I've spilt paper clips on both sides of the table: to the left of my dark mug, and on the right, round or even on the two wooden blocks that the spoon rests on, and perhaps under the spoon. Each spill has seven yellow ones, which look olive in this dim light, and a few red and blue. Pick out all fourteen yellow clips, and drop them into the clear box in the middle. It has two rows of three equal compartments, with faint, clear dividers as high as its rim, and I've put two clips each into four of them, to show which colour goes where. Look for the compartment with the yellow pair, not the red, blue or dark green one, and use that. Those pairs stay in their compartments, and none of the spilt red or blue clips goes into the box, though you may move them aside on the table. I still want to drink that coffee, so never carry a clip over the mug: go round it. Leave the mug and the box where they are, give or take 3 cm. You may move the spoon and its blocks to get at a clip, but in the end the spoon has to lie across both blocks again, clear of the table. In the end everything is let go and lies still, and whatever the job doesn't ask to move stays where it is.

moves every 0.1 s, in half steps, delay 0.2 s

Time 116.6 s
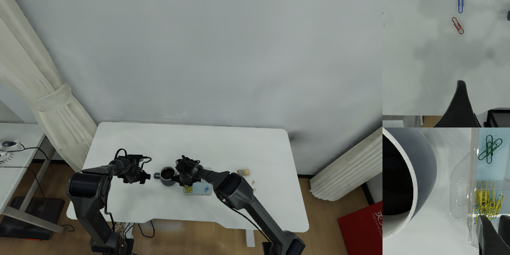C555 R493769349500600500600500497015 L434752346499600506600501496050

R634496492500542498500
R648500493502552500500
R654500495502554500500
R656498495502554502500
R658498495502552500500
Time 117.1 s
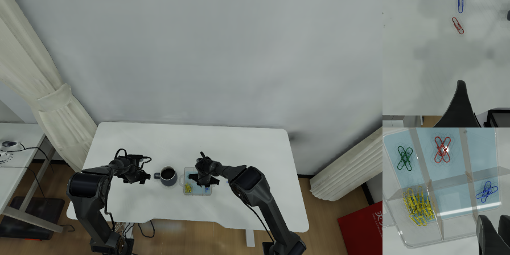C555 R520768347501600498595498469015 L434752346499600506600501496050

R658498493502552500500
R658500491502552500500
R660500489502552500500
R660500489502552500500
R644502488502546500500
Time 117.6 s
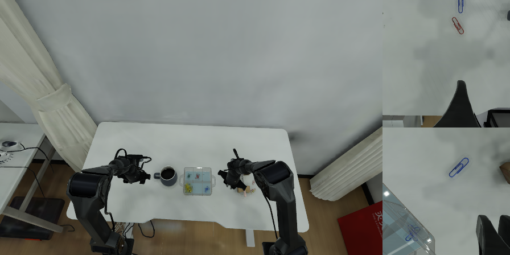C555 R554768347500600499577499436015 L434752346499600506600501496050

R628502488500540498500
R590514490500530498500
R560526489500522498500
R530534489498512500500
R511540483496506500500
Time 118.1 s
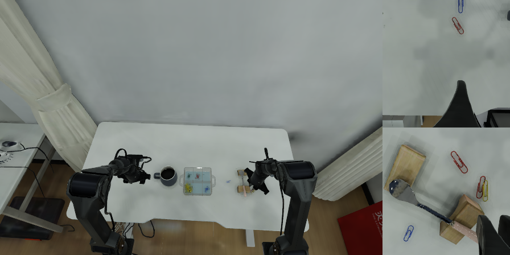C555 R578770347500600501555501416015 L434752346499600506600501496050

R505528484
R501516486
R501506488
R501504488
R501504488
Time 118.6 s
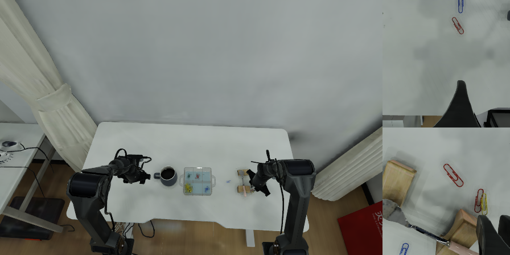C555 R579774347500600501553501415015 L434752346499600506600501496050

R501504486
R499504488
R500504490
R500502494
R500502496
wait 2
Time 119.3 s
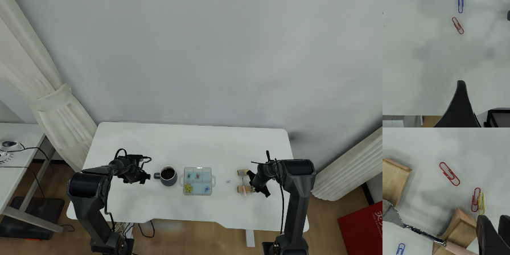C555 R579775345500600499553500415015 L434752346499600506600501496050

hold
hold
R502506502502500500490
R504514506504500500490
R504524504504500500492
R504530504
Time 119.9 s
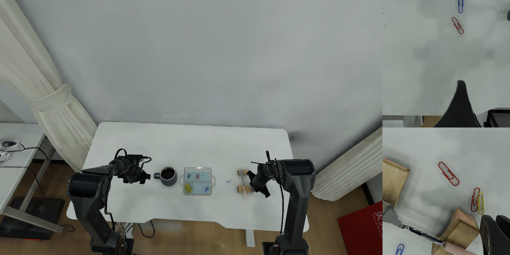C555 R579776345499600500553500415001 L434752346499600506600501496050

R504528502
R502524502504500500500
R502518506
R502514506
R502512502
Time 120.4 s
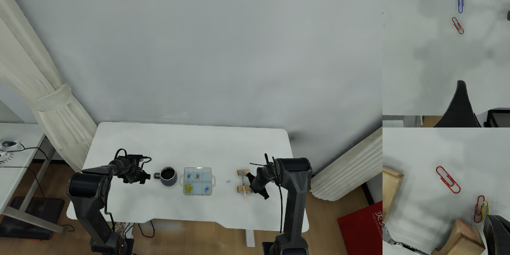C555 R579781345499600502552502415000 L434752346499600506600501496050

R502512502
R502512502
R502514504
R502510506
R500508506
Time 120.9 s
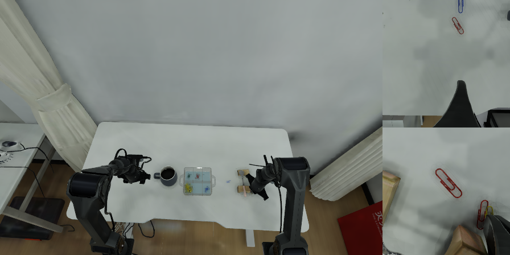C555 R580783345500600502552502415000 L434752346499600506600501496050

R504508502
R506508500
R512510491
R519510485
R523510481
R527512475
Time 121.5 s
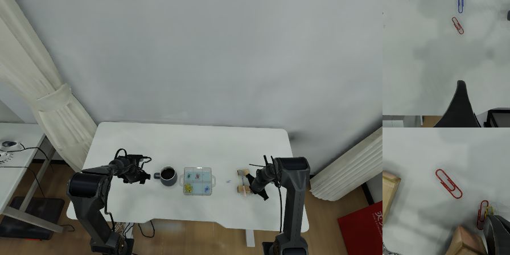C555 R580783345500600503552503415000 L434752346499600506600501496050

R527512469
R523510469
R521510467
R519510467
R513510469494500498500
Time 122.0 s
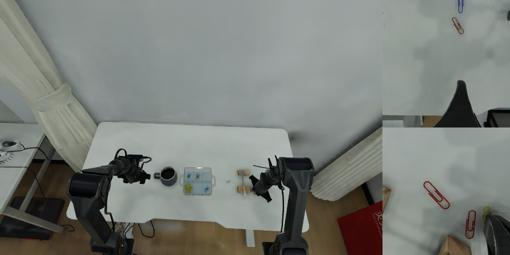C555 R584784344499600507553507415000 L434752346499600506600501496050

R509510470492500498500
R507496472492500498500
R507482472492500498500
R507448472488490499500
R505414484488480499500
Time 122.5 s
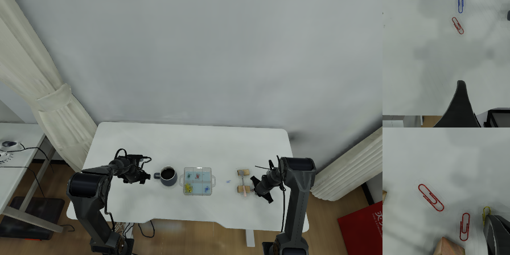C555 R585784341499600507552506415000 L434752346499600506600501496050

R500410500490478500533
R494424508492480500533
R489466519496482500523
R487496529500484500500
R489518527500486500500
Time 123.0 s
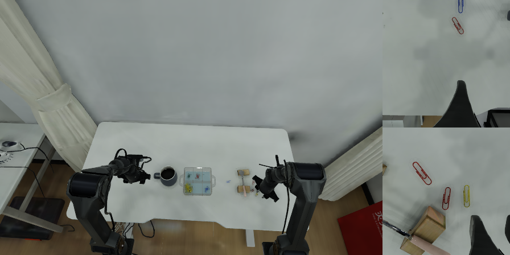C555 R586771339500600499562499421032 L434752346499600506600501496050

R493532516500490500500
R494524510500494500500
R497510512
R497500516504496500500
R499496518504496500500
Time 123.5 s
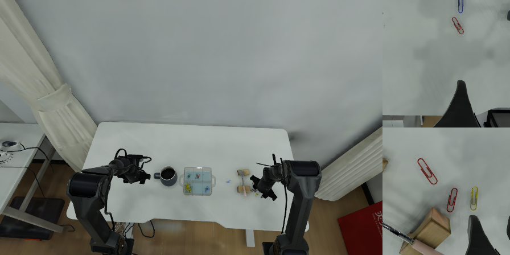C555 R584775340500600497565498424033 L434752346499600506600501496050

R499496516504496500500
R499498516
R499498512
R498498508
hold
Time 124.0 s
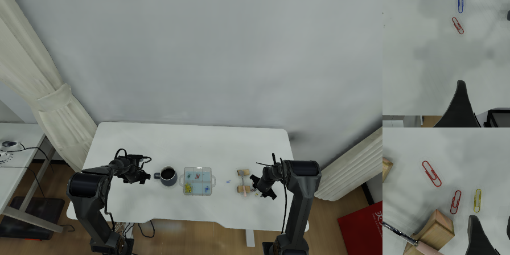C555 R584775342500600499565499424033 L434752346499600506600501496050

hold
hold
hold
R500508500502500500490
R498518502504500500490
R498530502504500500494
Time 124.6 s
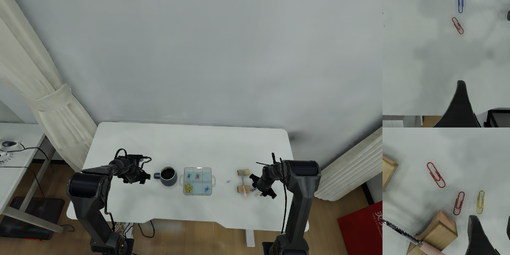C555 R584775342500600499566500425028 L434752346499600506600501496050

R498536500
R500534498502504500500
R500530500504504500500
R500522504504504502500
R500516504
